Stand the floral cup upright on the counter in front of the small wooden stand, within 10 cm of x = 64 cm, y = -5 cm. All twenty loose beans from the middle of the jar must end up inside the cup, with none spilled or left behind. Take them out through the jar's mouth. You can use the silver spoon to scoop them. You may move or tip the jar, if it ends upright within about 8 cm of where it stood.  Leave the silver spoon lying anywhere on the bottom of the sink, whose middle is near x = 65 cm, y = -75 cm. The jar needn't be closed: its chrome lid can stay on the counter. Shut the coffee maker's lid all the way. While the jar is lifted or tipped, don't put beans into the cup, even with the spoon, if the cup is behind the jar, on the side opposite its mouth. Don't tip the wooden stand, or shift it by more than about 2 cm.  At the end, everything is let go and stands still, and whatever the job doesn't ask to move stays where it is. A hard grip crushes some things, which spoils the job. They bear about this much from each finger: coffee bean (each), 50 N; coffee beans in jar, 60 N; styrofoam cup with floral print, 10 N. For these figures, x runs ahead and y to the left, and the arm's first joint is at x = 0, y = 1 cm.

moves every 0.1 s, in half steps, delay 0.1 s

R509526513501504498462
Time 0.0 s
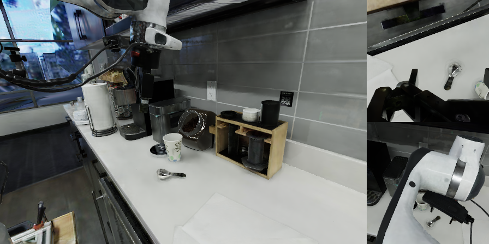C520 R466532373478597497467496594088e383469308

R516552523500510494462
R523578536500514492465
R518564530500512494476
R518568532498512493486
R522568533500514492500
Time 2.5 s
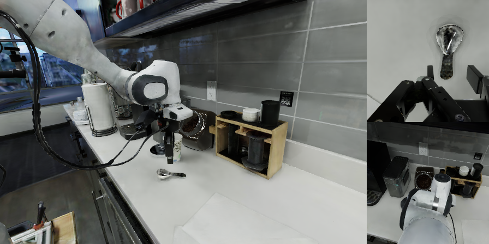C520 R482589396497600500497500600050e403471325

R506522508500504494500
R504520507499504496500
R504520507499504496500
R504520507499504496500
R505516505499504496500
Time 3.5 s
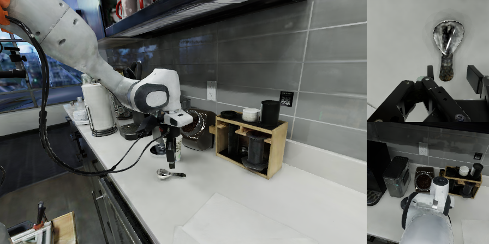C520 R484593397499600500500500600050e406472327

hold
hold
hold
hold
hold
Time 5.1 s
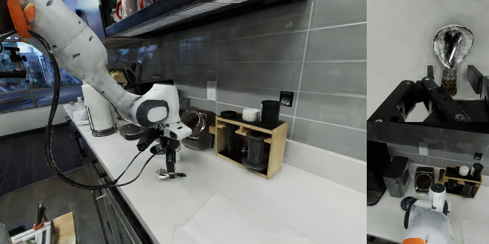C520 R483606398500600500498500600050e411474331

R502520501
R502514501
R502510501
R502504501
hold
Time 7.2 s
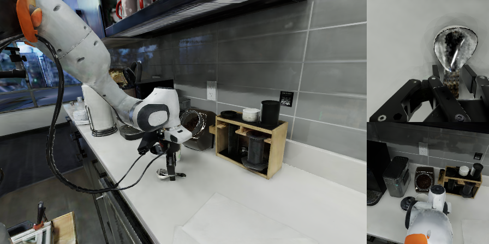C520 R483608398500600500497500600032e412475332

R501502498500498500473
R501502498500498500481
R499502498500498500481
R499502498500500500481
hold
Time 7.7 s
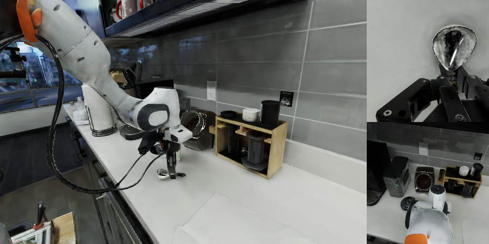C520 R483608398500600500497500600019e412475331

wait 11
R504480495500498500490
R507458490
R522436475499490498490
R534414462499484498490
R544410446497478497490
R554414434495474496490
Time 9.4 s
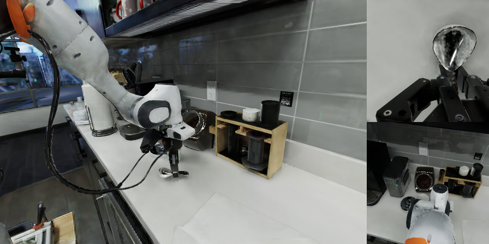C520 R487604396502600500492500600019e411474330

R552428434494474498490
R555442432494474498490
R557452431494472498490
R559458430495470496490
R542464447494478498490
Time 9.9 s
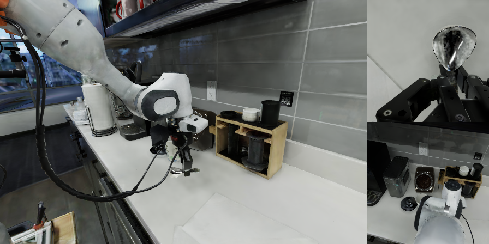C520 R498595384505600499476502597019e409472325

R544464448494476498490
R547462445494474498490
R557460437495470496490
R546464449496478499490
R551466446496478499490
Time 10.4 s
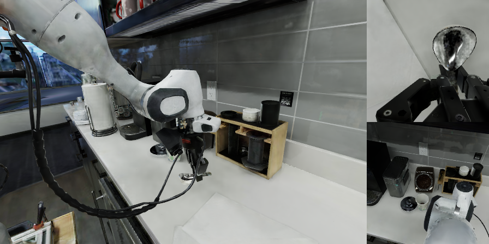C520 R507593373508600498461505592019e410472323

R553468444497474497490
R564470437497470497490
R551474452497478497490
R557480452497476497490
R562482451497474497490
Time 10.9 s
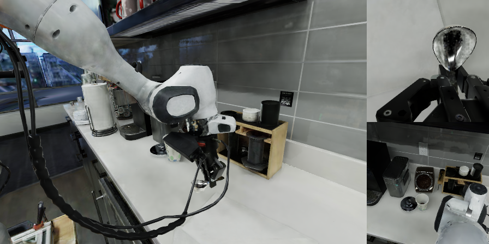C520 R516590362510599497448508585019e411472322

R572484444497470495490
R563486455497478495490
R565488454499476496490
R569488453500474494490
R577488447500470494490
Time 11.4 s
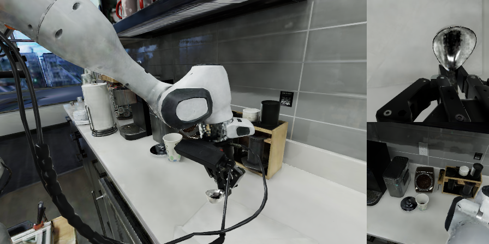C520 R525590351513599497436511576019e415473321

R563488460499478496490
R564488458501478496490
R568488457502476494490
R577488449502472494490
R563488462504478495490
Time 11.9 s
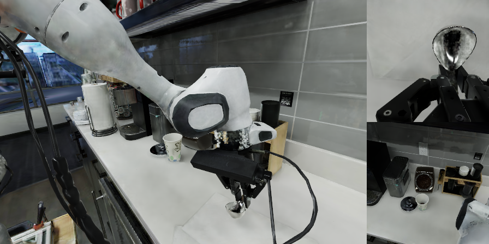C520 R536590339517599496424515563019e420476320

R566488458501478496490
R570488458502474494490
R579486450502470494490
R567488463504478495490
R570488458504478495490
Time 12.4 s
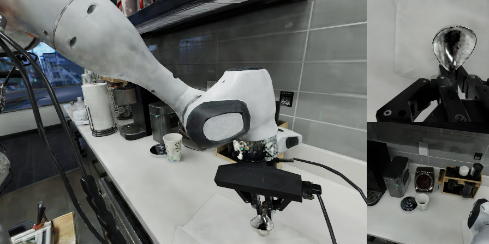C520 R545591330519598497416518551019e425478319

R573488456502476494490
R581488450502472494490
R567488463504478495490
R572488460504476495490
R574488459504474495490
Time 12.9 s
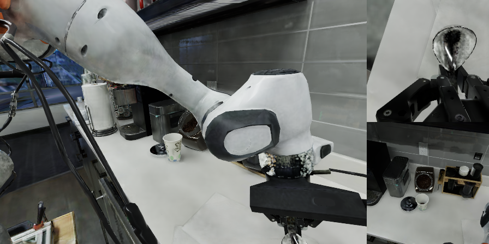C520 R555591319522598499410520538019e432482317

R582486453504470493490
R568486467504478495490
R569488463504476495490
R571488462504474495490
R579486456505470495490
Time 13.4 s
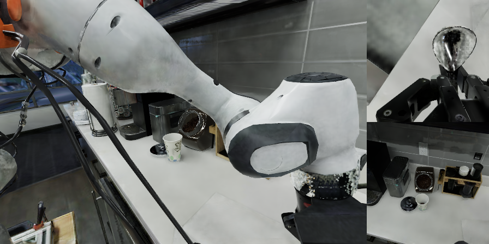C520 R565592309525597500406524524019e439486314

R566486467505478497490
R567492463505476497490
R569496461505474497490
R577498457507470498490
R563494468507476498490
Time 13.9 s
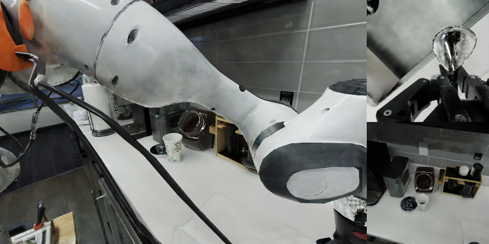C520 R576593297528596502404527506019e446493309

R566502467507476498490
R568508467507474498490
R573514463507472496490
R576530466507474496490
R576544467507476496490
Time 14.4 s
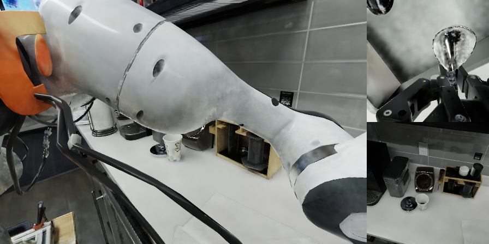C520 R586598288528596505405529491019e454504303

R571548478507480496490
R564558493509484496490
R557564504509488498490
R554566509511492499490
R547568511509494498490
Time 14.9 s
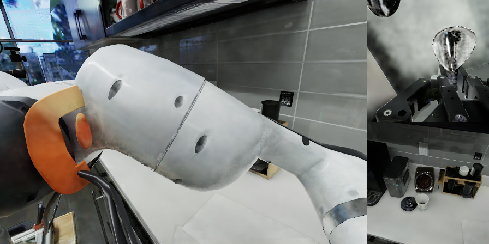C520 R593612284528596506406529483019e461517300

R542570512509496498490
R538572511509498498490
R533544509507498496490
R531546509507500496490
R529550506506500493490
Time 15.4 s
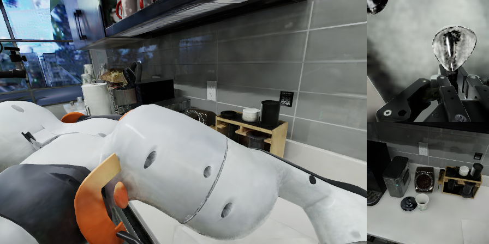C520 R596630285527596508406528482019e466533299

R529554506506500493490
R529536506506500493490
R527532506506500493490
R527524506506500493490
R526520505504500493490
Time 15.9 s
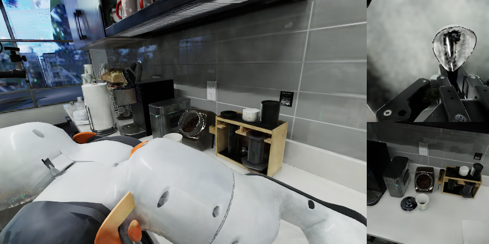C520 R597641285526596509406528482019e468541298

R526516505504500493490
R526508505504500493490
R524502505504500493490
R524498503504500493490
R522498502504500495490
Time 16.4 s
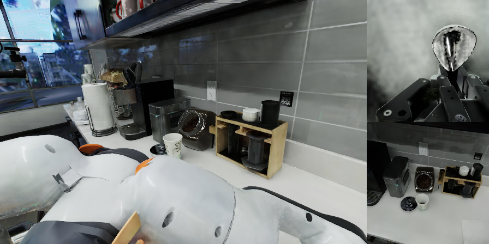C520 R597647285527596509406528482019e468547299

R522498504504500495490
R522500504505500495490
R520498504505498495490
R518492503505500495490
R513492504
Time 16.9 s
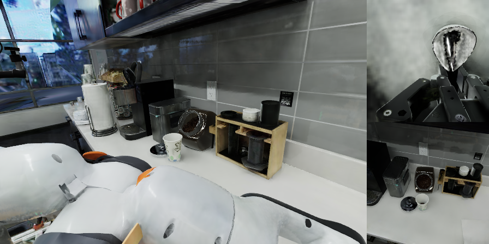C520 R599649285528595509406530482019e468551299

R511492505
R509492505
R509492505
R509492505
R507492504
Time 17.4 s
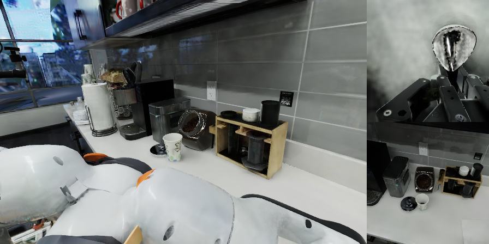C520 R599649285529595509406530482019e468552299

R504492501
R502492501
R501492498
R500494500
R499494502
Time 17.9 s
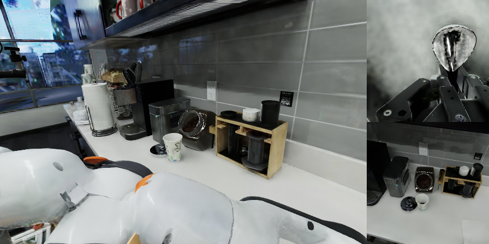C520 R600649285529595511406531483019e468554298

hold
hold
hold
R498500501499498502526
R498500501499500502526
R500498500500500500526
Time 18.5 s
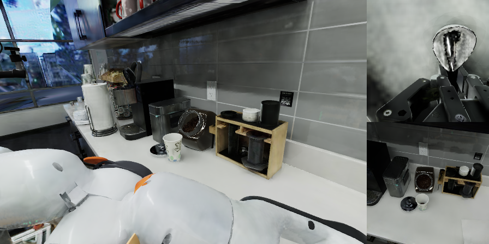C520 R600648286529595511406531482027e468554298

R500500500498500499517
R500500500498500499508
hold
hold
hold
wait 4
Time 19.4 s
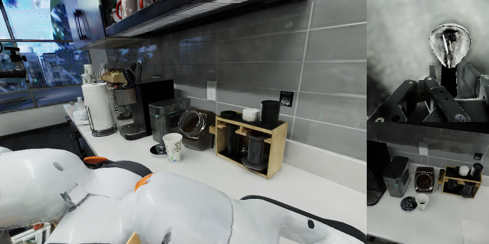C520 R600648286529595511407531482045e468554298

hold
hold
hold
hold
hold
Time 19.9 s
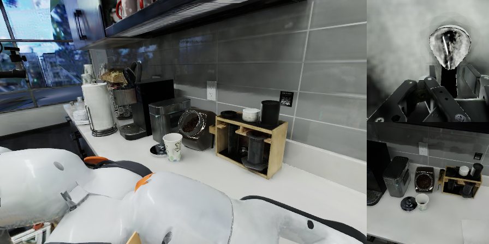C520 R600649286529595511407531482045e468554298

hold
hold
hold
hold
hold
